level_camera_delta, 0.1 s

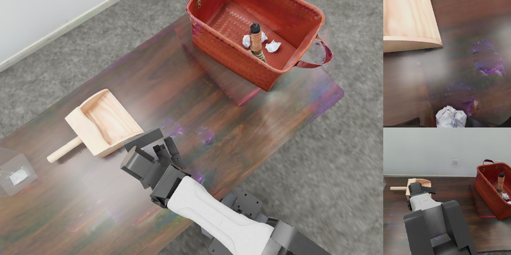R -86 729 63, -23 87 44, 89 1 46, 74. Camera 757, 0 97 25, 100 0 0

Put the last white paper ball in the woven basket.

R500507500498498498501
